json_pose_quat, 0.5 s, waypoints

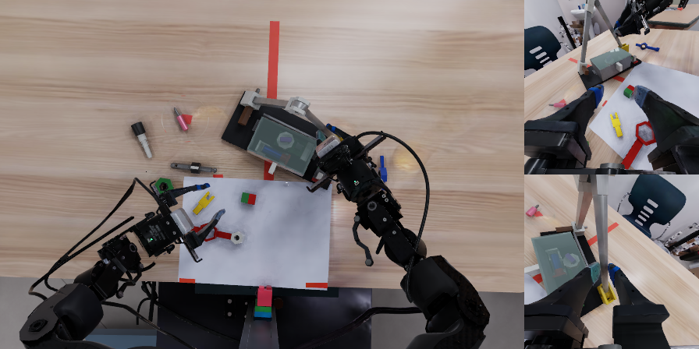R 387 -89 103, 75 44 -48, 61 -74 27, 12. L 250 110 97, 56 -79 -26, -83 -55 -11, 48. Camera 222 20 1209, 7 0 -100, 4 -100 0
{"right": {"position": [0.387, -0.089, 0.103], "rotation": [0.055, -0.785, -0.354, -0.506], "gripper": 0.012}, "left": {"position": [0.250, 0.110, 0.097], "rotation": [0.247, 0.682, -0.406, 0.556], "gripper": 0.048}}

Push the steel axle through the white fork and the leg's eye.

{"right": {"gripper": 0.000}, "left": {"position": [0.276, 0.120, 0.084], "rotation": [0.101, 0.715, -0.581, 0.374]}}
